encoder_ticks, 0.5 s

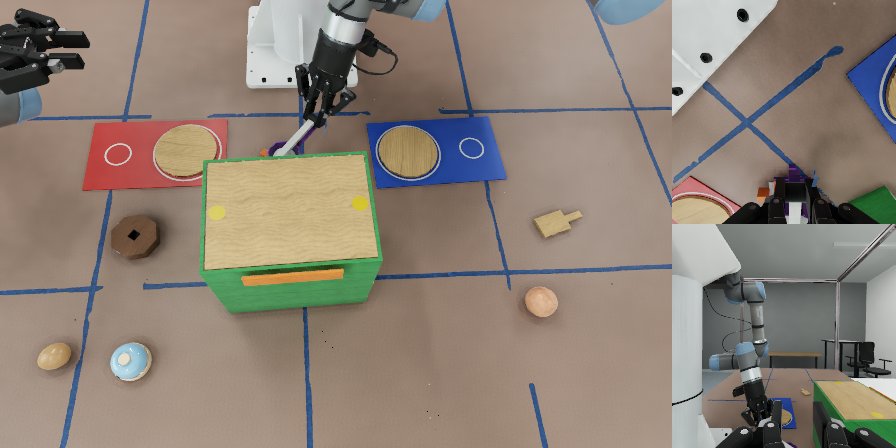R joints 47 -83 87 50 121 34, 351 -311 342, 1 100 0, 100 -1 1, 36. L joints -8 -119 -107 -109 -76 137, 272 27 84, 32 -27 -91, 65 76 0, 24. Camera 844 2 810, -41 7 -91, 6 100 4
2585,1098,3040,2613,3419,2430,36,1961,699,835,806,1178,3604,24

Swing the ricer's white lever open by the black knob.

2585,1098,3041,2612,3419,2430,36,1933,658,745,934,1153,3616,0
